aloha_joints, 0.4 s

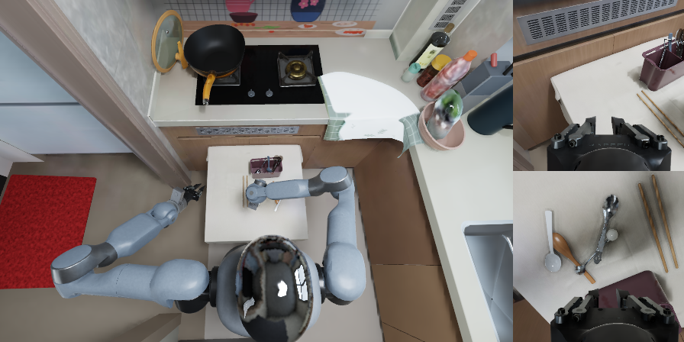R joints 10 76 -86 89 -36 -29 -68, 454 -37 129, 39 -19 -90, 43 90 0, 24. L joints 8 -7 67 -108 -71 3 -4, 437 300 215, 62 -35 -71, -49 -87 0, 23. Camera 64 31 1416, 35 -2 -94, -3 -100 1
[0.148, -0.125, 1.174, -1.879, -1.232, 0.050, -0.067, 0.22, 0.181, 1.331, -1.505, 1.548, -0.633, -0.508, -1.179, 0.23]

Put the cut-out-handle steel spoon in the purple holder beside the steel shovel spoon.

[0.148, -0.125, 1.174, -1.879, -1.232, 0.050, -0.067, 0.23, 0.069, 1.334, -1.390, 1.491, -0.554, -0.522, -1.189, 0.27]
